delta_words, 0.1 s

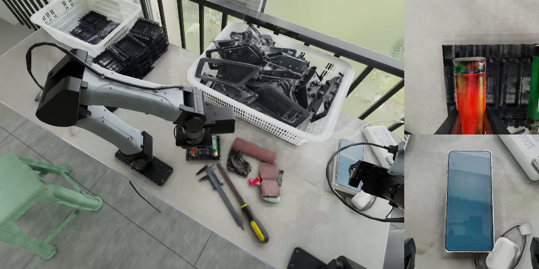R 440 559 176, 21 79 57, 94 1 -35, 95. L -29 638 306, -2 99 17, 100 2 0, 20. Camera 695, -1 88 47, 100 1 0

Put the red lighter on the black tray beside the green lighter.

R right 0 open 1 L left 1 down 7 away 3 tipaway 2 close 20
